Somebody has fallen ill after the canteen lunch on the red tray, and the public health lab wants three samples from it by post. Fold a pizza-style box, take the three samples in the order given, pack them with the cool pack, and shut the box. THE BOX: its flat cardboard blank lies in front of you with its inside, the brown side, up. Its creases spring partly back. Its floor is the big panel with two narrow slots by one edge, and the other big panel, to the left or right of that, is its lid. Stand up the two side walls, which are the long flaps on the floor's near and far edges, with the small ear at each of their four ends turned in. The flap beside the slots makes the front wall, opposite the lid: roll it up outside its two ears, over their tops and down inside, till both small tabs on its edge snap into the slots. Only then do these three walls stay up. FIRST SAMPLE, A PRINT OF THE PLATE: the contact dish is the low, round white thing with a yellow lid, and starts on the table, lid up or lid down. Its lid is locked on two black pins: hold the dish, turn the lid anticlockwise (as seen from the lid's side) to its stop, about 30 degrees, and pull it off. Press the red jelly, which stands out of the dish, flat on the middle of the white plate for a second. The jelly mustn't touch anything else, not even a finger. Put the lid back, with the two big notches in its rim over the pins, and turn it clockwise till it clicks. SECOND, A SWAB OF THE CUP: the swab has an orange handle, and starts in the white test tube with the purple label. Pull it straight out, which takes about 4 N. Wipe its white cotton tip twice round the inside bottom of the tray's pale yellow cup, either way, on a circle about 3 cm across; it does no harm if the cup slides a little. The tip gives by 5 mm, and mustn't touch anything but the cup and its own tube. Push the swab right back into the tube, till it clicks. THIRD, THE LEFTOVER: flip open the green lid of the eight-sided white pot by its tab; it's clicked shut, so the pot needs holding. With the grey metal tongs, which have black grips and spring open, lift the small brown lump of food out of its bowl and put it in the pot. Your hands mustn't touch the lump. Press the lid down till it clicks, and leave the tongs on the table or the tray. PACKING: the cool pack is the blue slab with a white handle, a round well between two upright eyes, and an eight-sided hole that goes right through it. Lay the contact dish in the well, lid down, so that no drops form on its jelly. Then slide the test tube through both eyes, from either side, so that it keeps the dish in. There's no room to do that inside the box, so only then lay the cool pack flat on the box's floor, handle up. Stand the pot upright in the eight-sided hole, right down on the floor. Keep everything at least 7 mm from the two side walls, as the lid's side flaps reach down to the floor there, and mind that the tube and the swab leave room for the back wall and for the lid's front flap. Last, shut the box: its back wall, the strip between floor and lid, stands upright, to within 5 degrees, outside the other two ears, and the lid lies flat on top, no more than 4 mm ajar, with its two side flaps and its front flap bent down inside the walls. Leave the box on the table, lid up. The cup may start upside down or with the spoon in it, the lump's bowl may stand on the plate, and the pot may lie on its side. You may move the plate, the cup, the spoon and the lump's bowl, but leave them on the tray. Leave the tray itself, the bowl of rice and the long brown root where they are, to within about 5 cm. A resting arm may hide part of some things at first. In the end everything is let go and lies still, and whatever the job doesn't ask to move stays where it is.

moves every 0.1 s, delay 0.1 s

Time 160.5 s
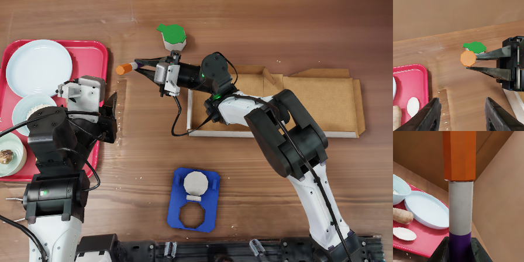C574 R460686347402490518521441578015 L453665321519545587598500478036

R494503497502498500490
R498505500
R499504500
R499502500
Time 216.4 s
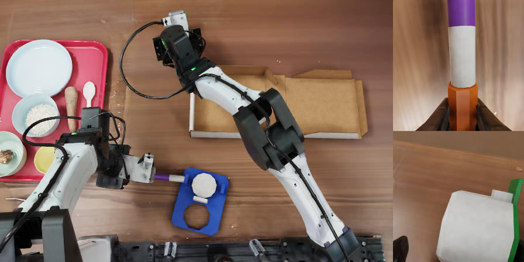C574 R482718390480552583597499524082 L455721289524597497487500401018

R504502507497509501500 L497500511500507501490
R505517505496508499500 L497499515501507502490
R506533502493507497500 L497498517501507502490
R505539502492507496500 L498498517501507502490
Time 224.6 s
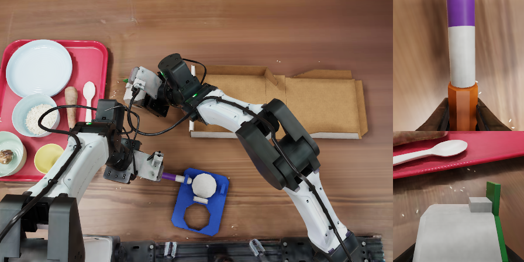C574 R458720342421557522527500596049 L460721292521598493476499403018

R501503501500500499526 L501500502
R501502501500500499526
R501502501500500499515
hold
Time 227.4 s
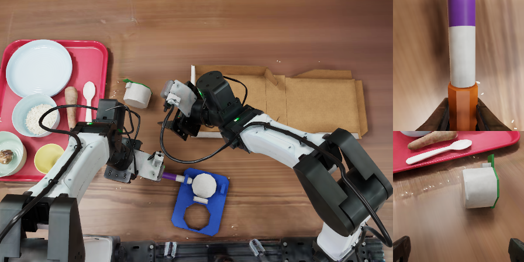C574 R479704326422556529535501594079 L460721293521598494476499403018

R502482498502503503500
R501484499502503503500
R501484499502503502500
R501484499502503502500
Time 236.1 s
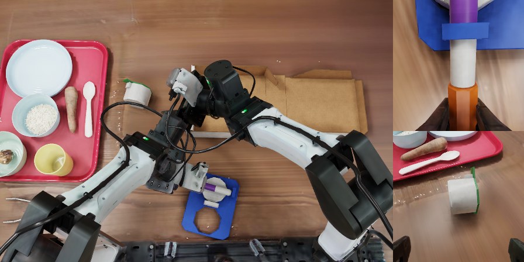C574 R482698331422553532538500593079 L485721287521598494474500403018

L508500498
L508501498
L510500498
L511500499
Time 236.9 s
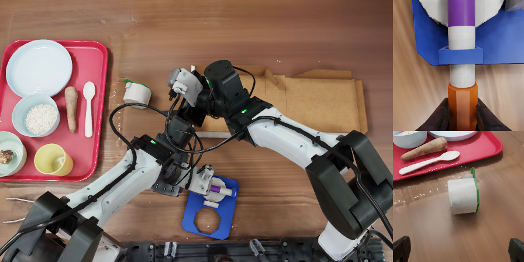C574 R482698331422553532538500593079 L488720285520598494475500403018

L510501500
L509501500
L508502501
L508502501
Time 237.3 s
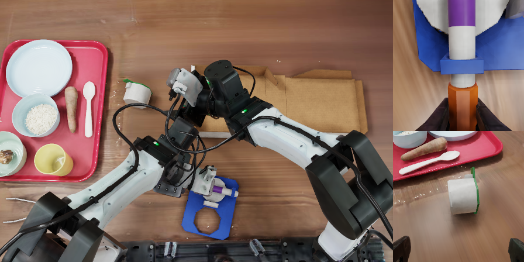C574 R482698331422553532538500593079 L489720285520598495475500403018

L508502501
L508501501
L506501500
L503501500
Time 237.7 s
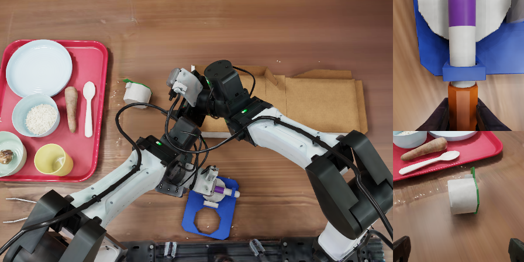C574 R482698331422553532538500593079 L490720285520598495474500403018

L502501500
hold
hold
hold
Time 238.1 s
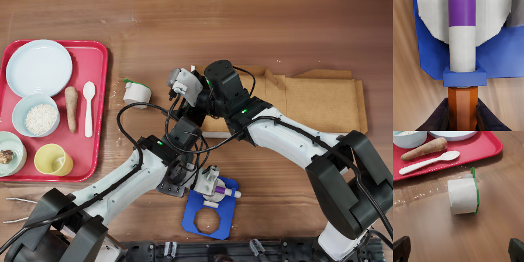C574 R482698331422553532538500593079 L491721285521598494474500403018

hold
R507499507501493501500
R514498513501485502500
R520497516501478502500 L500500501501500500519
R518495512502473504500 L500500501501500500519
R513492508504470506500 L498477501500500500515
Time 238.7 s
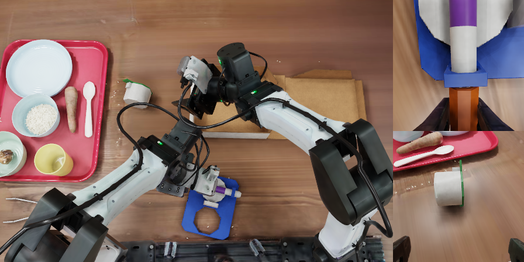C574 R489698339420555524530502595079 L491721285521598495474500403028

R512490507505469507500 L495454500
R505490501505476507500 L486453511501489503500
R498490496507483508500 L478464521503480505500
R494492490505489506500 L463483525500470511500
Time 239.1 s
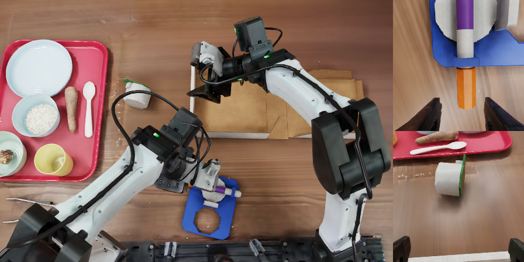C574 R494697344415553506508502600079 L490709286520598494478498402036

R494496489501493504500 L453493526498466515500
R495498491500495503500 L450496528498463516500
R496498492499496503500 L448499527497463518500
R496499493498497502500 L450499530497463519500
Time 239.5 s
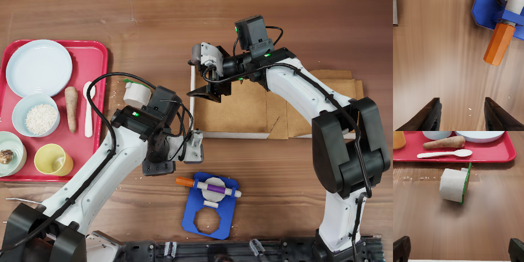C574 R493696343413550503503499600079 L478705295511599497513495401036

R498501495 L453499533497463519500
R499501497 L457500536497462518500
L461500537497462517500
L467500542497461513516
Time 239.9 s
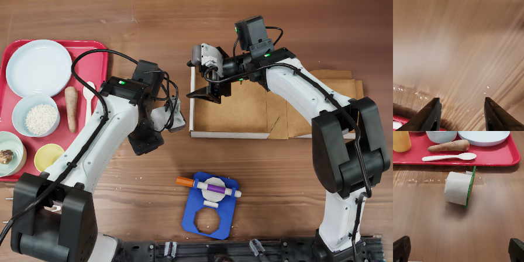C574 R493695342412548501501500600079 L467705307499600494549495413036

L470499547498460509516
L476500552499459506524
L481501554499458505516
L488502555498458504523
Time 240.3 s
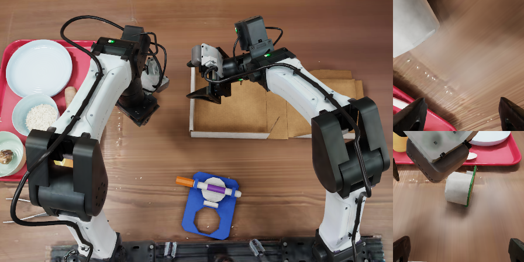C574 R493696342413548500501500600079 L460704326496599490580498440063

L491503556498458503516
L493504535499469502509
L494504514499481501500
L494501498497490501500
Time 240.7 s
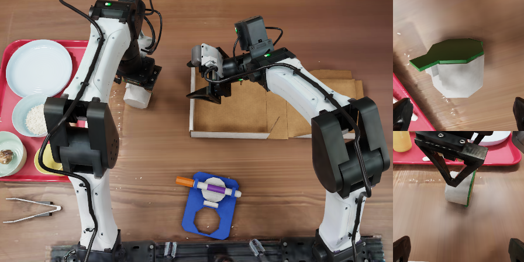C574 R493696342413548500501500600079 L459705343498599489596499473083

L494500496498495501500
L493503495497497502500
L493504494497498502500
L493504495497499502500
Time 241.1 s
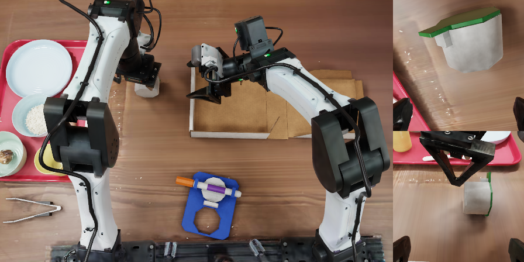C574 R493696342413548500501500600079 L459704344498599490597499477083

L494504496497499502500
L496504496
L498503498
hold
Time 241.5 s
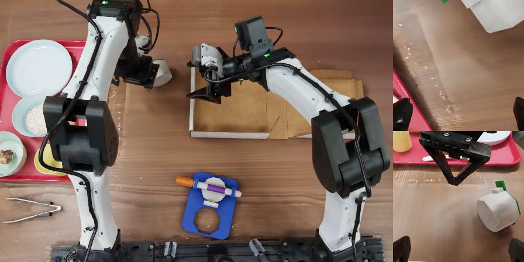C574 R493696342413548500501500600079 L458705343498599487598499478083

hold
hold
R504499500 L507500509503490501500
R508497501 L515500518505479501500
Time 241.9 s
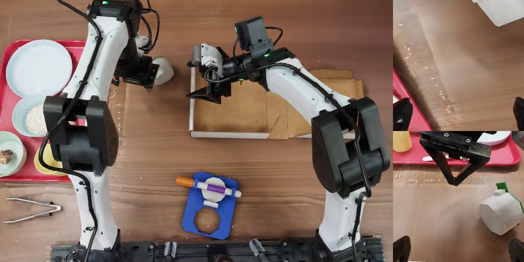C574 R493696342413549500501501600079 L458705343498599487598499479083

R510494500 L521500527508470501500
R511491502 L526498531509466501500
R510490503503500501500 L530496532510464500500
R506489503504500502500 L530496532510462500500
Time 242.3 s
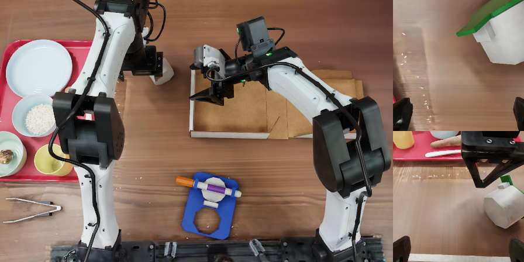C574 R495697341414550499501503600079 L462706350498600492600502506083

R503488502504499502500 L529497530510461499500
R502488501503499502500 L528497530510461499500
R502488501503499502500 L520496520507472500500
R502489501503500502500 L512496511504482500500
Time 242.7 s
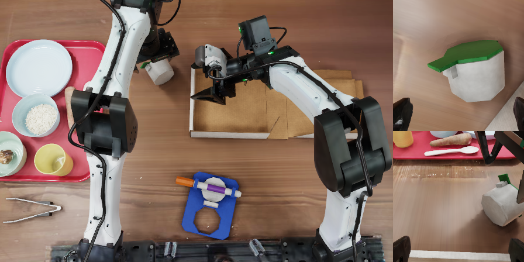C574 R496697341414550499500502600079 L470707360499600501591500541083

R502490501502500502500 L506496505503491500500
R501490500 L504495505503496500500
R501491500 L503496503
R500492499 L503495504
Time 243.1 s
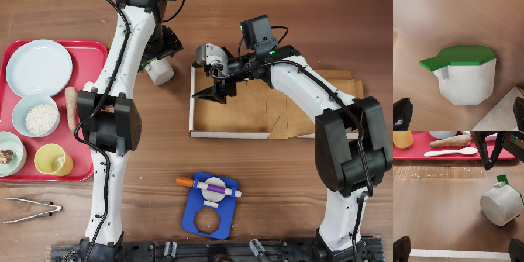C574 R496696342413550499500502600079 L472707360499600501586500552083

R500495499 L503496503
L504496503
L503499501
R500503499
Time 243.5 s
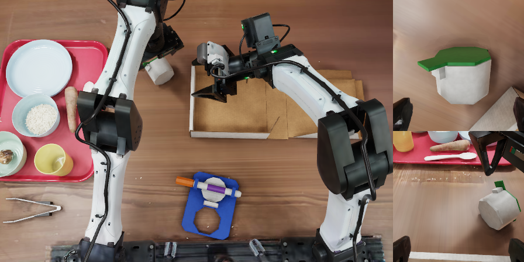C574 R496693342413549500500500600079 L473705361499600503586499552083

R500503499
R500503499
R500503499
R500503499
R501503499
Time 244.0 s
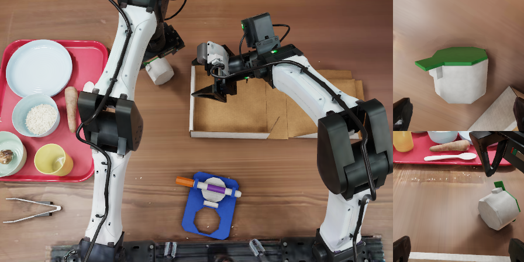C574 R496693342413549500500500600079 L473705362499600504586499552083

R500503499
R500503499
R500503499
R500502499
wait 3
L499511499498500499500
L499522498497501498500
L499533496494502497500
L500538492492502497500
L500531494494502496500
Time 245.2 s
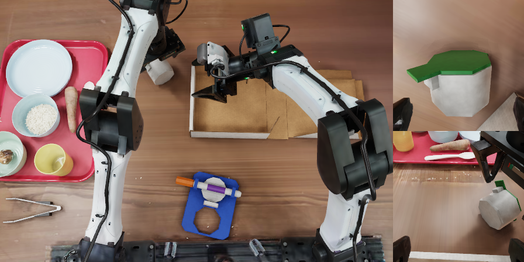C574 R496694342413549500500500600079 L473711362498600502586500551083

L499527494495501497500
L499522494496501497500
L500521494497500497500
L500516493497500497500
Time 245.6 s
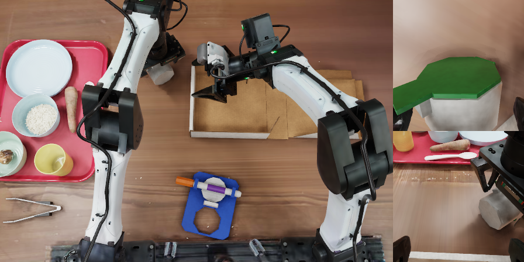C574 R496694342413549500500500600079 L473719362499600500587501550083

L499509493497500498500
L499503496498500497500
L500502497498500497500
L500502497498500497500
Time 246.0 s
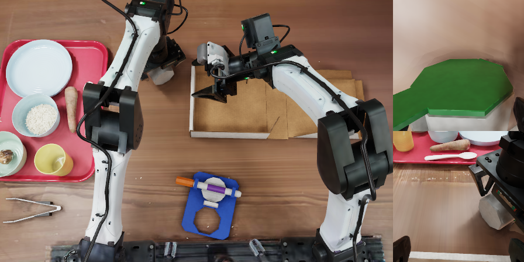C574 R496694342413549500500500600079 L473721361499600498587502550083

L500502497
L499502498
L499502497
L500502497499501500469
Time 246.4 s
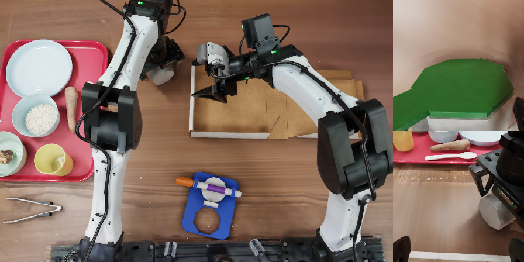C574 R496694342413549500500500600079 L473721361501600498587500550083

L501502497499501500469
L501501498500500500484
L500500498500500500490
L500500498500500500490
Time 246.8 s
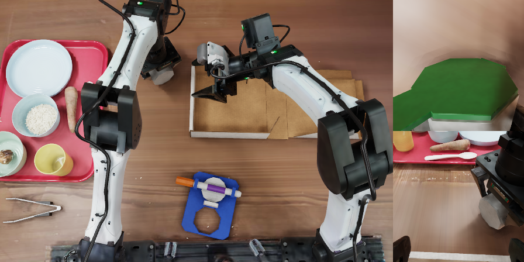C574 R496694342413549500500500600079 L473721361502600497587500550063

L501500498500500500490
L500501498
hold
L499483497
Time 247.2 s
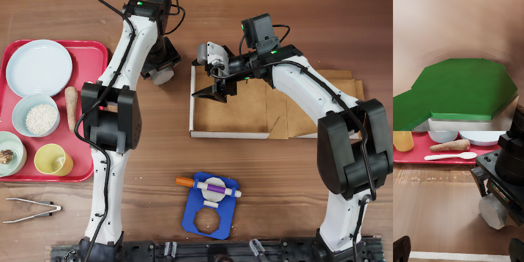C574 R496694342413549500500500600079 L473721361502600498587500550063

L498465496
L493463497512505500490
L490469508527509499490
L482475494530512502490
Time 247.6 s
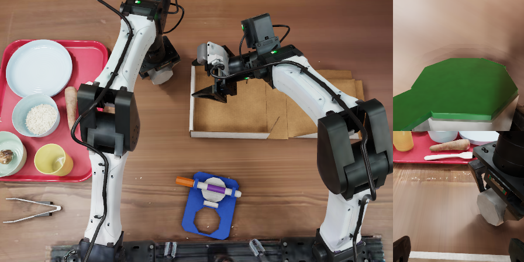C574 R496694342413549500500500600079 L472718359503600502588497548063

L478472489531512504490
L475474489532512507490
L474479488531511510490
L473483487530510512490
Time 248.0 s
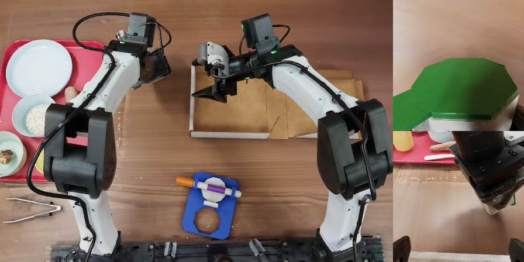C574 R496694342413549500500500600079 L467715357506593537593481533063

L473484487530508514490
L473485488530507515490
L474486489530506516490
L478491491530506517490
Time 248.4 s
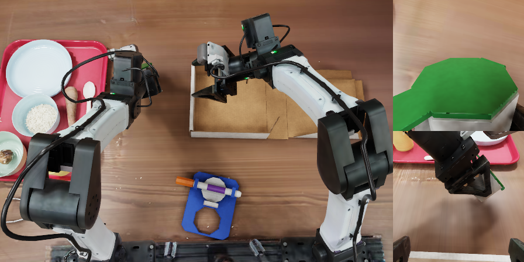C574 R496694342413549500500500600079 L461714354503574567597481517063

L482497492529505518490
L487505493527504518490
L490519493524502519490
L492524492511500514490
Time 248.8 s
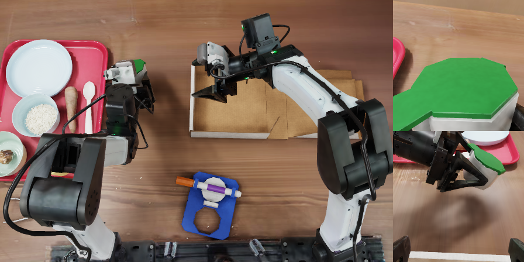C574 R496694342413549500500500600079 L457711354500540592599490504063

L494519493501498510490
L496499499502498505490
L497490503504498503490
L498493502503498502490
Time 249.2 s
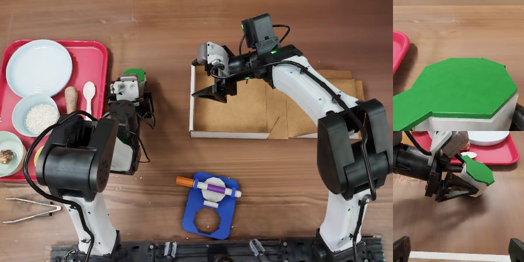C574 R496694342413549500500500600079 L456718351498536593600499503063

L498494502503498501490
L498494502502498501490
L498497501
L500498501
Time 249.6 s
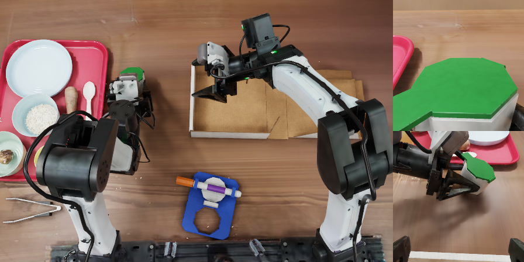C574 R496694342413549500500500600079 L455717351496535594600500505063

L501498501
L501498501
L501498501
L502498501
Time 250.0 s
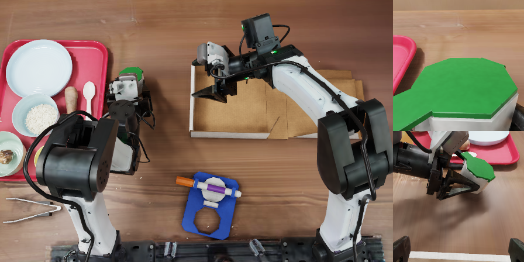C574 R496694342413549500500500600079 L454717351495535594600501506063

L502498501
L502497501
L501497501
L501496501
L501496501
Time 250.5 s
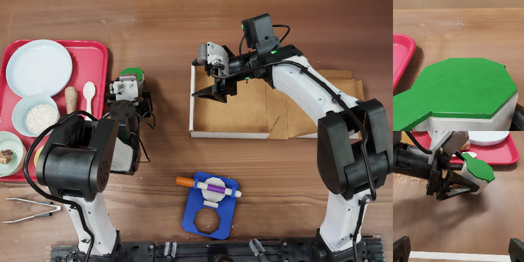C574 R496694342413549500500500600079 L454717351495535593600501505063

L501496501
L501496501
L500497501
L500498501
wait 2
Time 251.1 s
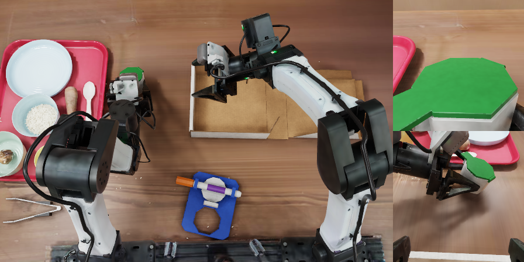C574 R496694342413549500500500600079 L455717351495535594600501505063

L500506501502500500490
L500513501504500500490
L500518499
L500528496496500501490
L500521497497500501490
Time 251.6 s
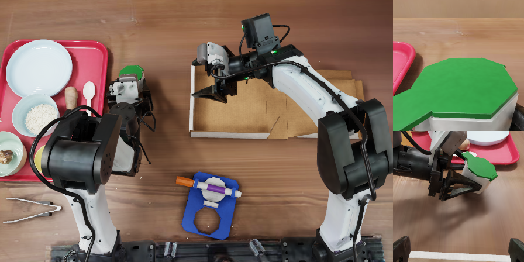C574 R496694342413549500500500600079 L455717352495530595600500505063

L500517498
L500516498
L500514499
L500511499
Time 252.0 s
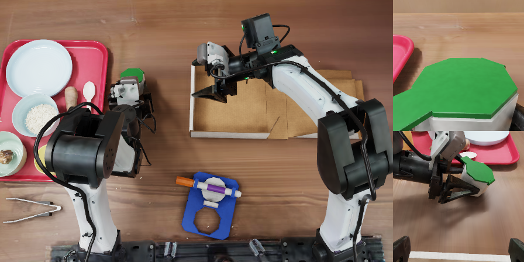C574 R496694342413549500500500600079 L455719352495530595600500505063

L500511499
L500511499
L500511499
L500509500498500500528
L500503501499500500528
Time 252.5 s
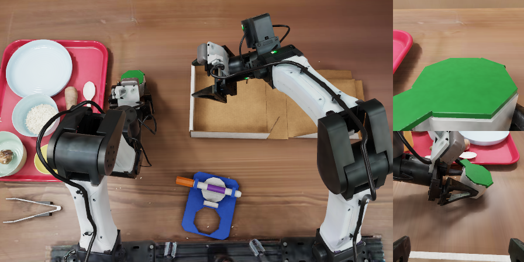C574 R496694342413549500500500600079 L455721351495531595600500505072

L500501501500500500517
L500502500
L499502499
hold
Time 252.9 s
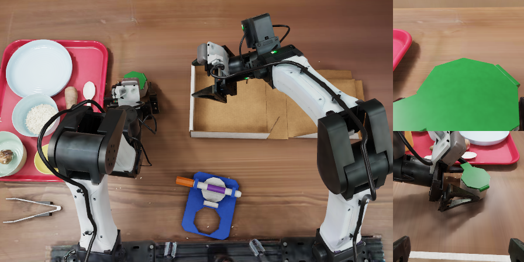C574 R496694342413549500500500600079 L455722352495531595600500505089

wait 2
L501494479
L502487459
L500483446497501502500
L497474450497502502500
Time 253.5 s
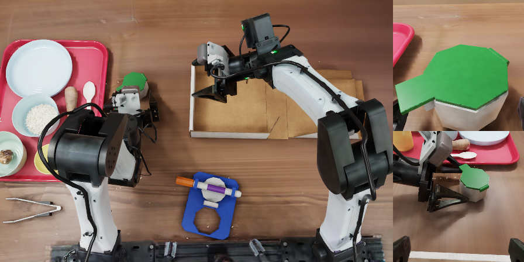C574 R496694342413549500500500600079 L455721344496533594600501504089

L494476468494506507500
L494485480488511511500
L493486490486516513500
L494481496488520512500
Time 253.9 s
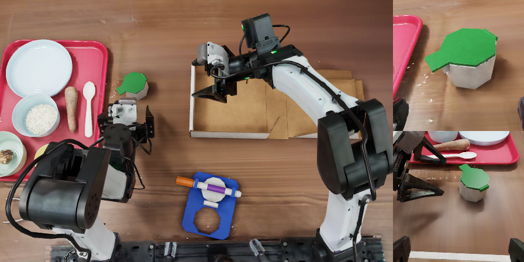C574 R496694342413549500500500600079 L453717333498546589600509498089

R488507503 L496475504491524510500
R476513506500499500500 L497472507492527508500
R467521509 L497473506492529505500
R460525509 L498472506494531503500
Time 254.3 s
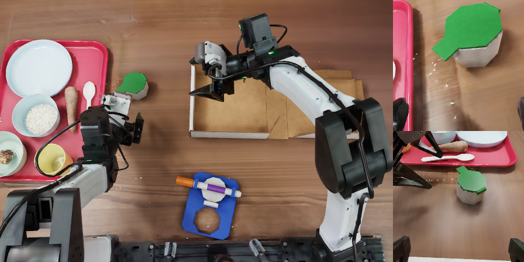C574 R493695343412548501500499600079 L448715331508565576596516477089

R460522511499499499500 L498470506497533498481
R461518513 L497469505499534495481
R461517515501500500500 L497470505503534490473
R460518514 L498475504505534487482
